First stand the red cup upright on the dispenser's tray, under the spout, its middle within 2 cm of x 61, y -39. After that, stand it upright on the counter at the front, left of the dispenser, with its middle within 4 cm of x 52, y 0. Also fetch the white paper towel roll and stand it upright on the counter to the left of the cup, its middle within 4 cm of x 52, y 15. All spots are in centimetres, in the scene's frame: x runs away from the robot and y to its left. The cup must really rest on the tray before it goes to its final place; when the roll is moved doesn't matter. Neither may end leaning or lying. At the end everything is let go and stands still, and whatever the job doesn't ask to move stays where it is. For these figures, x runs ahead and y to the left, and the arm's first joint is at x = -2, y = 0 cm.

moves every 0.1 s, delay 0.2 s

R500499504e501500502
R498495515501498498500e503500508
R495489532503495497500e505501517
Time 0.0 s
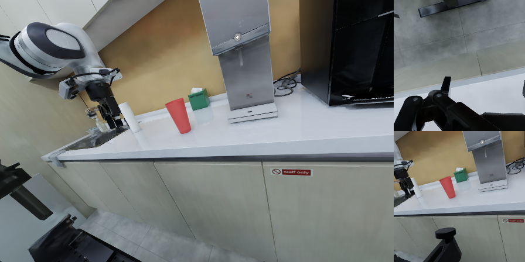C522 R412520367497599484422507562088e386408271

R491485548504494496500e507502526
R488482560505493495500e509503534
R482480570506491494500e510506540
R473477576507491494500e508509544
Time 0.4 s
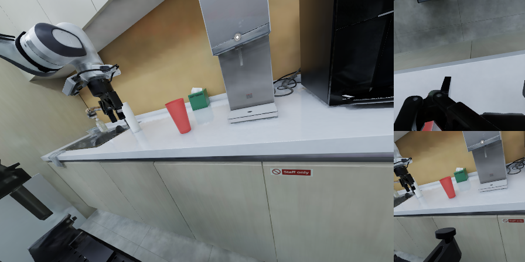C522 R410515381503599490417508556088e388408277

R468476579508491495500e506512546
R463476580509491496500e504515548
R458478578509492497500e502519548
R453478575510493497500e499521547
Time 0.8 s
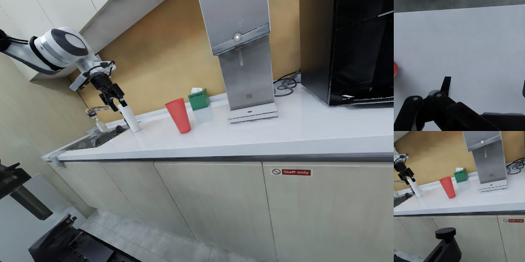C522 R396504417511599504410508543088e390413297

R453480569510494498500e496523544
R455481561510495499500e494524539
R459484552509496500500e493524534
R465486543508497501500e494522529
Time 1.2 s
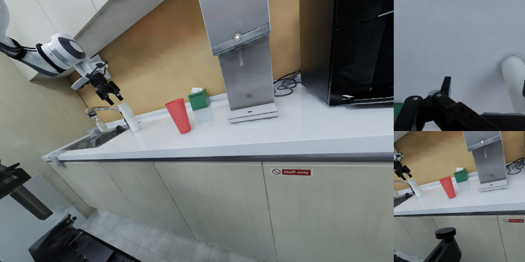C522 R376496445512597520406504535088e389421313

R471490534506498501500e494520524
R480492525505499501500e495515517
R488495514e496510510
R496498505e498504504
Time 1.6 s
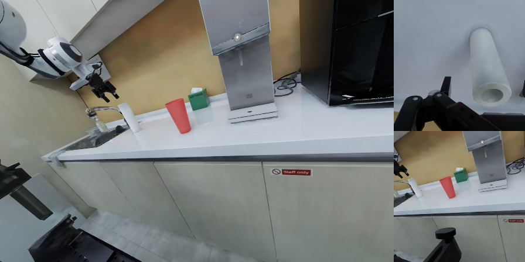C522 R364492459510595530405500532088e387428323

hold
hold
hold
hold
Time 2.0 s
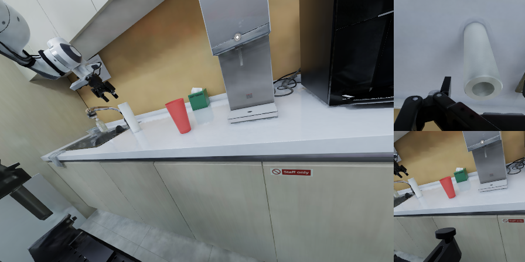C522 R362492461510595531405499532088e386431326

R501505508501500499500
R503511516
R504518524502500499500
R505520526
R504521523502499500500
R504522521
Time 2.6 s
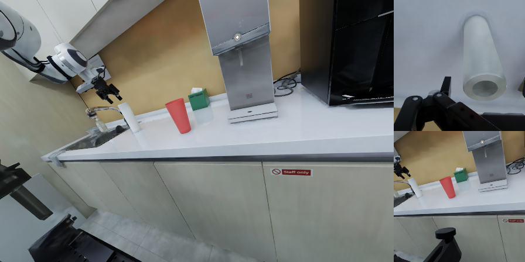C522 R364498469511594533405500532088e386437331

R504521516502500500500
R503519513
R501510506
R501502502500500500464
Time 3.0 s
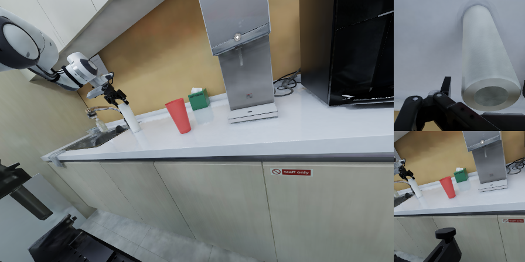C522 R365507475511593534405500531088e386444336

R500497500500500500464
R500498499500500500466
R500500500500500500477
R500500500500500500487
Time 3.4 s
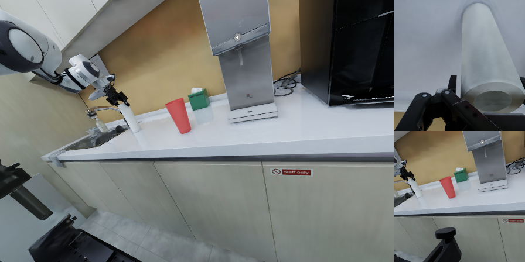C522 R365508476511593534405500532066e385445337

R500501499500500500491
R500501499500500500491
R500501499500500500491
hold
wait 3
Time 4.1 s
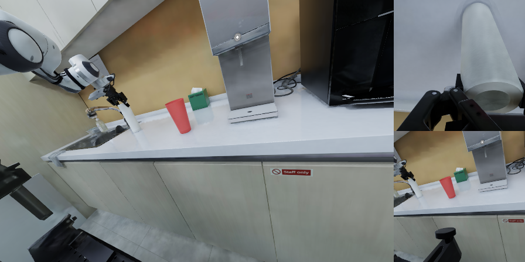C522 R365508476511593535405500532061e385445337

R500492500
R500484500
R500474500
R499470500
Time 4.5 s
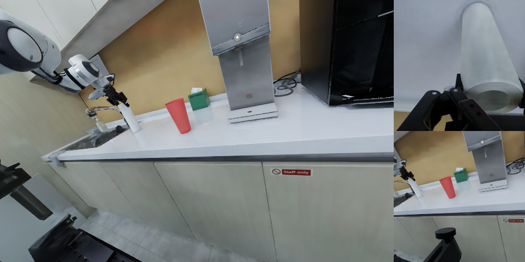C522 R366506476511593535405500532061e385445337

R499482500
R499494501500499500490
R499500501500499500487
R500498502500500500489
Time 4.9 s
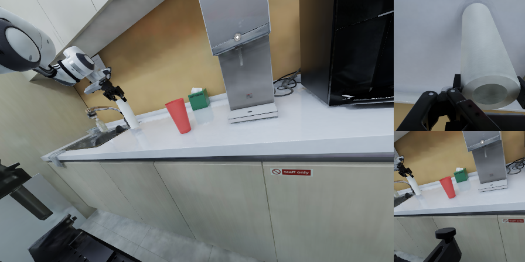C522 R365499476511593534405500532064e385444336

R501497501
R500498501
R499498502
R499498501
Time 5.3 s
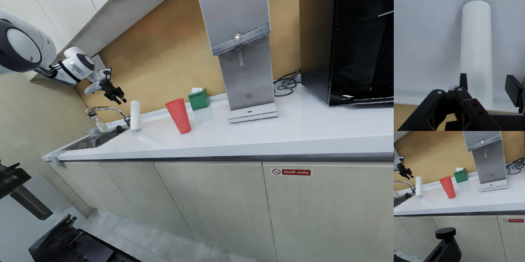C522 R366499476511593534405500532053e385445337

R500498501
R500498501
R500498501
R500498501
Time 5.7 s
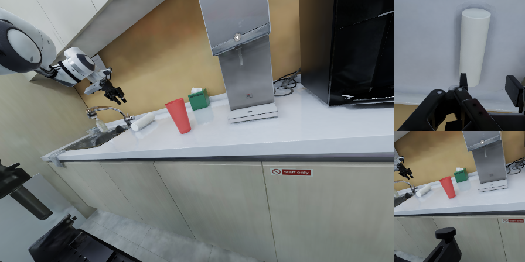C522 R365499476511593534405500532053e384445337

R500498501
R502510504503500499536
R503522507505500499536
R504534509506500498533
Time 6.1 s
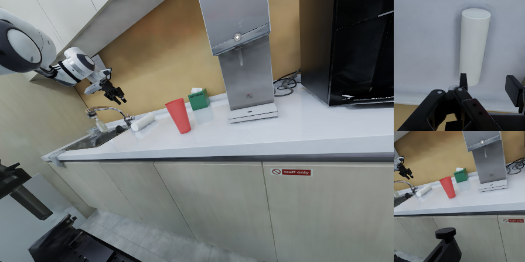C522 R366500476512593535405500532055e385445337

R505533509506500498524
R502519507505500499514
R502522507505500499505
R504526508505501498500
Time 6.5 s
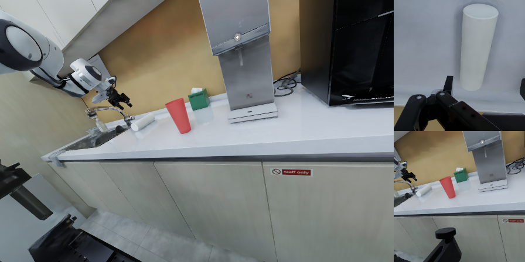C522 R367512479514590541405500532086e386445337

R503524507504500498500
R501520508504500499500
R502514506504501499500
R502518506504500498500
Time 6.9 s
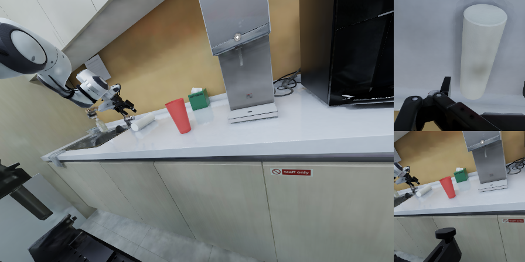C522 R368523482515587546405500532089e386448339

R501517506504500499500
R502510505503500499500
R501507504
R500507503502500499500
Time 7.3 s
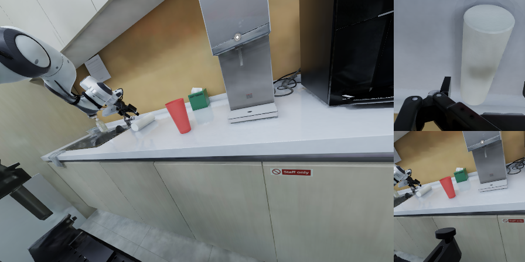C522 R369530484517585550405500532089e385450340

R500506504
R501505504
R500505503502500500500
R501505504
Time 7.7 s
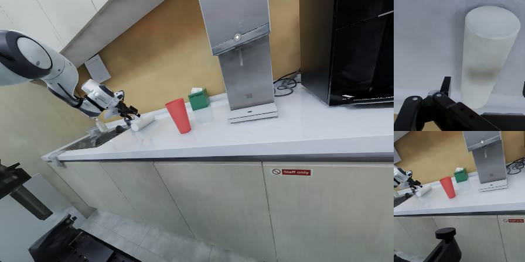C522 R369533484518584551405500532089e385451341

R500504503
R500501502
R500497502
R500498501
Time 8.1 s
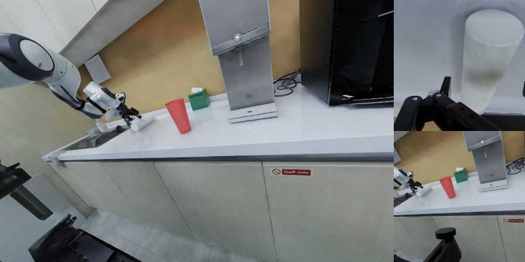C522 R370535485518584552405500532089e385452341

R500498501
R500498501
R500498501
hold
hold
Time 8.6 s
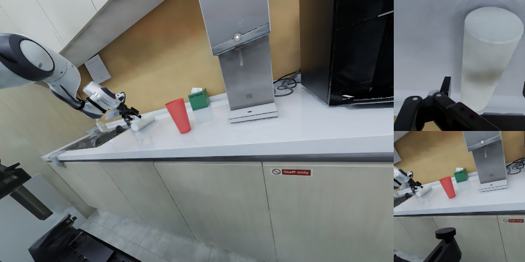C522 R370535485518583552405500532089e385453341

hold
R501506505
R502513511
R503520517
R504522518500501500500
R504521517
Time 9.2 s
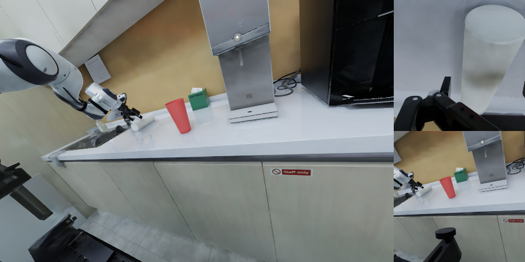C522 R370538488518583552405500533089e385457343

R503521517
R503518514
R504515512
R502506506500500500461
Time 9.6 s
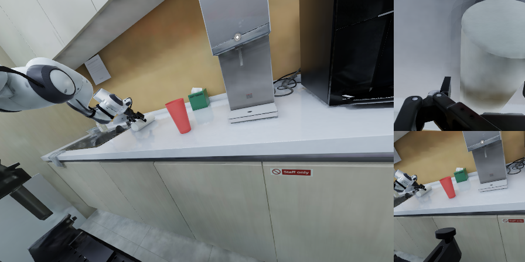C522 R372548495519583552406500533089e384470348

R500502502500500501461
R499500499500500501463
R500500499500500501474
R500501500500500500484
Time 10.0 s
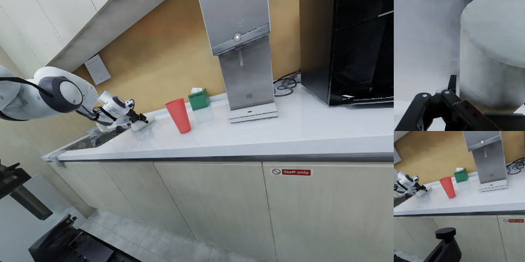C522 R373549496519583552406500533066e383476349

R500501500500500500486
R500501500500500500486
R500501500500500501486
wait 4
R500494500
R500486500
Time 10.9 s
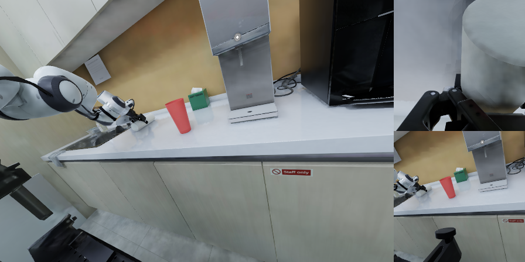C522 R373549496519583553406500533063e383475349

R500477499
R500474498
R500485499
R500497499
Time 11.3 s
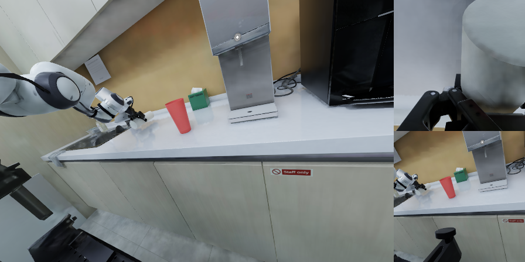C522 R373542496518583553406499533063e384472348

R500503500
hold
R501498501
hold
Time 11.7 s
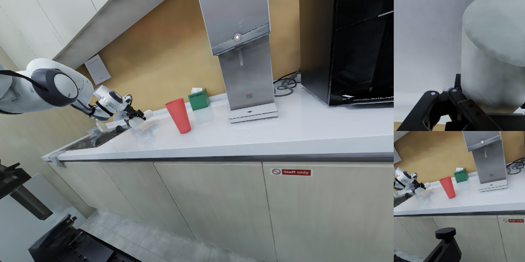C522 R372541496518583552406500533063e384470348

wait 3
R502499489500495499490
R505499477500490499490
R508499465500487501490
R509499462500486501490
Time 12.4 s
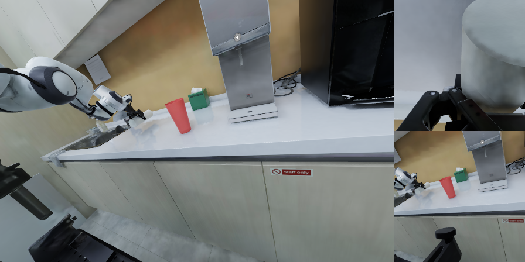C522 R373541494517583553404501529063e385467346

R507501463500486501490
R506502463500486500490
R507500463500485500490
R507499463500485501490
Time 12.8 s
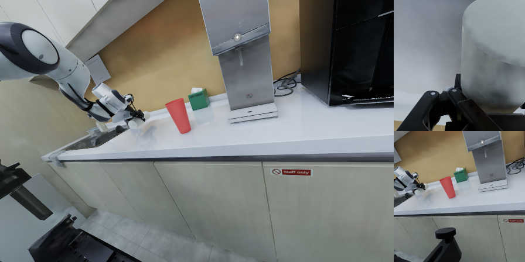C522 R376541480505583556400500509063e395449339

R508499463500485501490
R508500463499485501490
R507500463499485501490
R506499464500485501490
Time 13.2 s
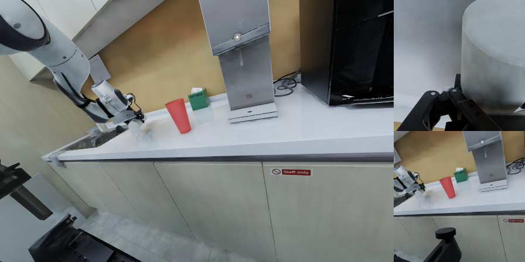C522 R380541464492583555401500485063e407439330

R507499463500486501490
R506500463500486501490
R507499464500485500490
R508499464500485500490
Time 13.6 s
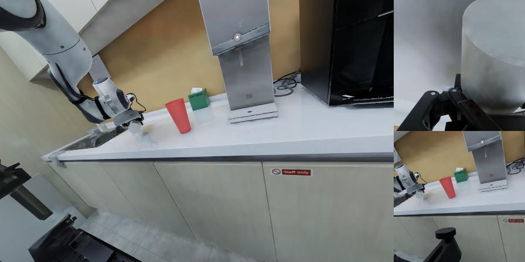C522 R382541451481583552406500466063e418435322

R506501464499485501490
R506502467499487501490
R503502479500492501490
R501506485500494501490
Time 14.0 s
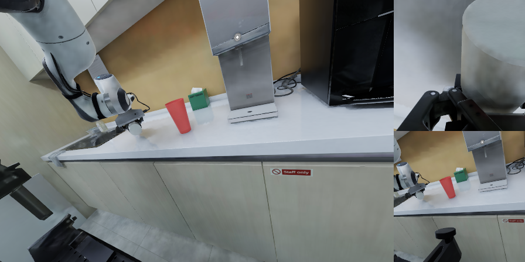C522 R386541435470583546416500445063e432435312

R499508488500494501490
R503510486500495501490
R505508488500496500490
R500507493
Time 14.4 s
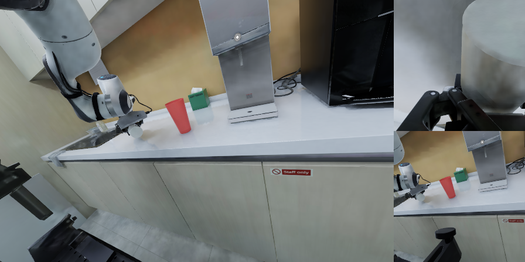C522 R387544429466583544421500439063e438437308

R498506498
R500508499
R500508499500499501490
R500508499
